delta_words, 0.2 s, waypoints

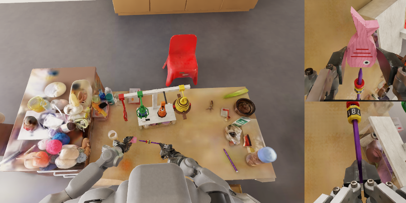R 46 1278 321, -51 61 60, 17 -61 77, 8. L -153 1252 344, 31 77 56, 19 -62 76, 42. Camera 1451, -1 89 46, 100 1 0

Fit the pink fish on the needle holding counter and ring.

R left 2 down 2 close 8 L right 15 up 5 away 5 close 42
